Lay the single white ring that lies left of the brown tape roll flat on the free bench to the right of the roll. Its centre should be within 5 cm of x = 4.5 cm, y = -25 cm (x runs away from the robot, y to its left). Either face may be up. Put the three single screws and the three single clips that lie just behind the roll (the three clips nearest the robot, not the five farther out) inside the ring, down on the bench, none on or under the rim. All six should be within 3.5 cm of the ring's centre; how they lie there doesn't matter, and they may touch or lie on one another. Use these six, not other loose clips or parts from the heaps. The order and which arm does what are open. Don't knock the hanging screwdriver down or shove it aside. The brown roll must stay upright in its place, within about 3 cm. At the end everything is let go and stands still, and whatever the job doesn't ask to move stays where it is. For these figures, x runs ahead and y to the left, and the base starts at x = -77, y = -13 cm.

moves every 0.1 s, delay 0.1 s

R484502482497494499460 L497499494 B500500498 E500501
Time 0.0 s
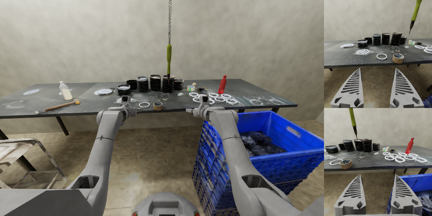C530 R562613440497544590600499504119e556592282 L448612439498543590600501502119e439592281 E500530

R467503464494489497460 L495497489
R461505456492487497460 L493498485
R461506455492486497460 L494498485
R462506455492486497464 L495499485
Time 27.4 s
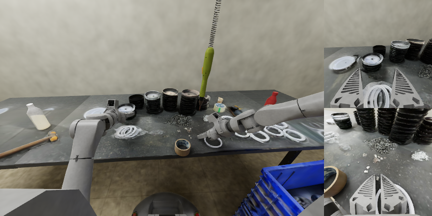C529 R561639399464576554583500556015e626524293 L437607420499543590600501501119e432597268 E500530

R499500499499500500495
R501500499500500500495
R500500499500500500495
R500500500500500500495
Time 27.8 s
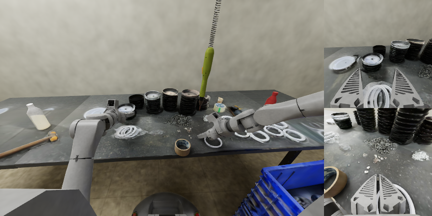C529 R561639399464577553583500556007e626523293 L437607420499543590600501501119e432597268 E500530

R500500499500500500495
R500500499500500500495
R500495500500500500507
R500491500
R506485498500501500500
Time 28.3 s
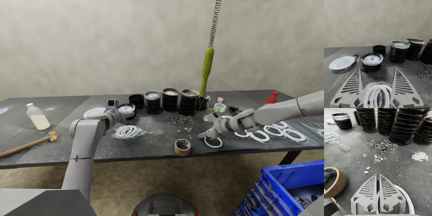C529 R560637400464576554583500556007e627523292 L437607420499543590600501501119e432597268 E500530

R512481495500502500500
R509487497
R503494500
R501500498
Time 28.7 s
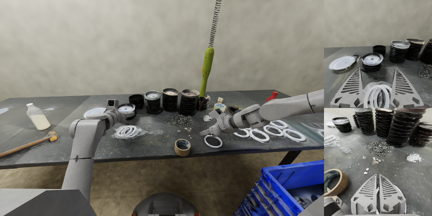C529 R563632399465576554584500555007e628521289 L437607420499543590600501501119e432597268 E500530

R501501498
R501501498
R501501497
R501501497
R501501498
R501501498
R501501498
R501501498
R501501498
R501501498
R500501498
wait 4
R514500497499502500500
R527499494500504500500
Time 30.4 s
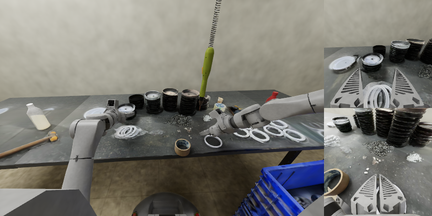C529 R565633398465577554584500554007e629521287 L437607420499543590600501501119e432597268 E500530

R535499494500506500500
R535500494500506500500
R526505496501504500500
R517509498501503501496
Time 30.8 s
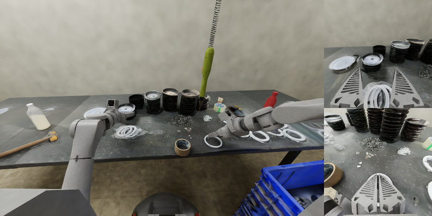C529 R578634395470577556588499548003e631523281 L437607420499543590600501501119e432597268 E500530

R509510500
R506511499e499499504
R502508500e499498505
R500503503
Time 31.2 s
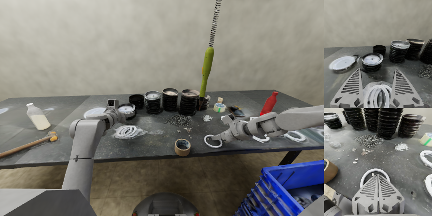C529 R581638394470577557588500547000e632524280 L437607420499543590600501501119e432597268 E500530

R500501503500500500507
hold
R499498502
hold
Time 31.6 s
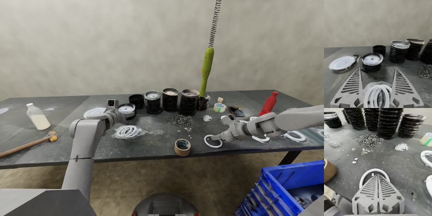C529 R581639394470577556588499547000e631523281 L437607420499543590600501501119e432597268 E500530

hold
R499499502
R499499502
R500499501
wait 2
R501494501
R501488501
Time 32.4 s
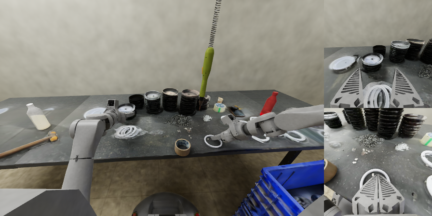C529 R581638395470577557588499547000e632523280 L437607420499543590600501501119e432597268 E500530

R498486499502498501500
R496486498503496502500
R495490498505494503524
R494493498507492504524
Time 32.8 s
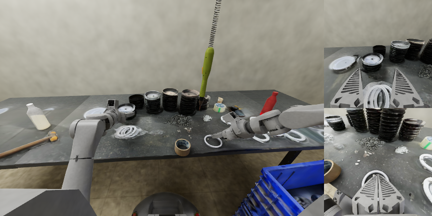C529 R579633394465574557585500552010e632524277 L437607420499543590600501501119e432597268 E500530

R497499496506491505515
R498502495506491505500
R500506494505493503500
R501508493503495502500
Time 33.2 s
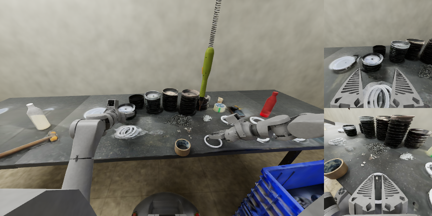C529 R577632393453566559578500563023e633526274 L437607420499543590600501501119e432597268 E500530

R499509497502497502500
R497509501
R497506501
R499502501
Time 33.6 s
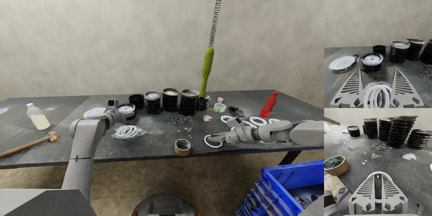C529 R576635392450565558576500565023e633528274 L437607420499543590600501501119e432597268 E500530

R501499502
R501499502
R501499502
R501499502
R501499502
R501499502
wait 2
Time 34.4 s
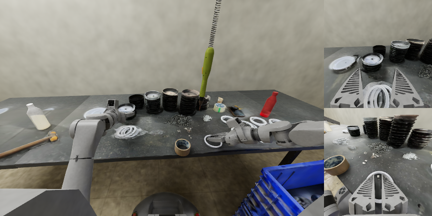C529 R576635392451565558576500565023e633528275 L437607420499543590600501501119e432597268 E500530

hold
R500501502
R500503504
R499504503
R498504501
R499503501
